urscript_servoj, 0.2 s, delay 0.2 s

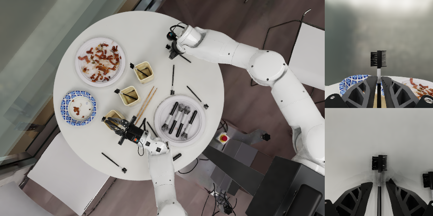R joints -15 -52 -13 -39 109 48 -9, 592 -384 19, 29 -3 -96, -11 -99 0, 18. L joints 27 -74 21 -58 -81 -47 51, 670 89 151, 100 3 7, 2 -99 11, 4. Camera 457 -30 1112, 3 -5 -100, -87 -49 0
servoj([-0.2689, -0.9030, -0.2328, -0.6876, 1.8939, 0.8421, -0.1503]) # right
rq_move(192) # right
servoj([0.4796, -1.2847, 0.3735, -1.0202, -1.4167, -0.8119, 0.8903]) # left
rq_move(241) # left

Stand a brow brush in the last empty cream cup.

servoj([-0.2844, -0.9269, -0.2365, -0.6452, 1.8897, 0.8342, -0.1347]) # right
rq_move(255) # right
servoj([0.5507, -1.2959, 0.2786, -0.9660, -1.3593, -0.7828, 0.8556]) # left
rq_move(149) # left
